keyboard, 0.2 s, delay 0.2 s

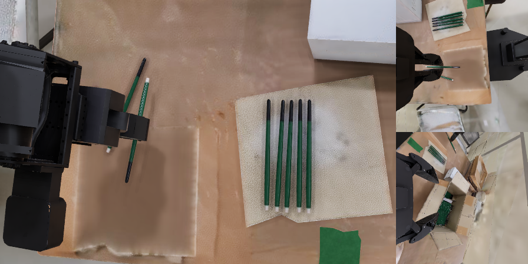R 242 456 67, -28 60 75, 94 1 34, 92. L -286 647 87, -1 100 1, -99 -1 15, 5. Camera 698, -30 95 12, 95 30 0

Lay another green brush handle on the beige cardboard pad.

L> q21 x5
